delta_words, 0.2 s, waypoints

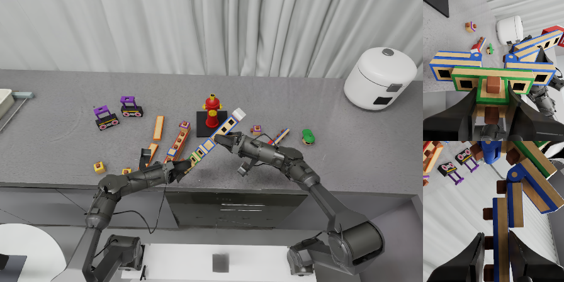R 29 627 430, -92 3 40, -32 -65 -69, 26. L -77 674 352, 85 26 46, 36 -92 -14, 31. Camera 870, 0 83 55, 100 0 0

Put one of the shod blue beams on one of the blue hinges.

R down 5 away 6 tipnear 6 ccw 2 tipleft 6 close 26 L away 1 tipaway 3 cw 2 tipright 3 close 31
